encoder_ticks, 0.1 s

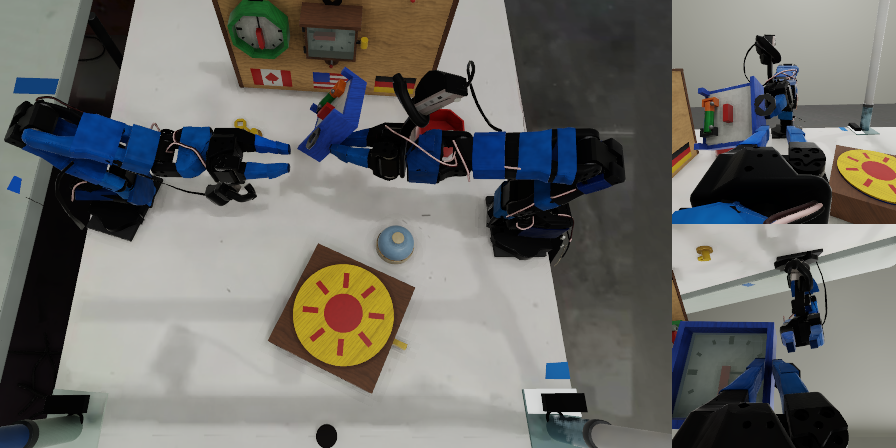R joints 10 -31 48 -6 81, 20 -28 170, 10 98 -19, -97 14 20, 6. L joints -15 -34 66 -35 -88, 0 45 168, 3 -100 4, -100 -3 -1, 18. Camera -258 -45 623, 37 2 -93, 7 -100 0
2164,1700,2591,1976,2970,6,1876,1667,2799,1650,1051,18

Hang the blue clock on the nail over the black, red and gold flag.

2248,1574,2657,2017,2776,0,1865,1386,2917,1852,1128,18
